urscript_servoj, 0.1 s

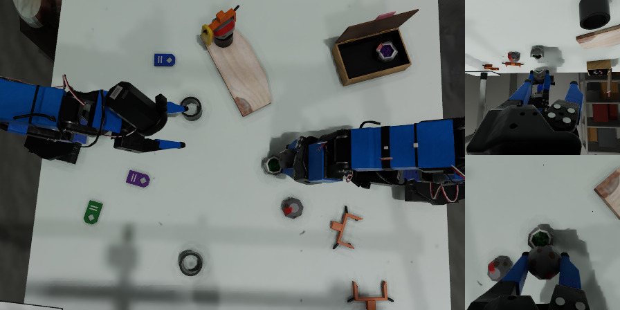R joints 0 3 29 39 -99, -10 -88 70, -3 31 -95, 99 -11 -7, 35. L joints -6 -57 65 27 93, 4 103 125, -2 -83 -56, 100 -1 -1, 49. Camera -118 1 722, 16 2 -99, 12 -99 0
servoj([-0.0064, 0.0530, 0.5143, 0.6826, -1.7208]) # right
rq_move(177) # right
servoj([-0.1107, -1.0031, 1.1283, 0.4680, 1.6265]) # left
rq_move(146) # left

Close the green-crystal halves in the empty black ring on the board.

servoj([-0.0203, 0.1021, 0.4823, 0.7339, -1.7629]) # right
rq_move(255) # right
servoj([-0.1086, -1.0031, 1.1283, 0.4680, 1.6295]) # left
rq_move(144) # left
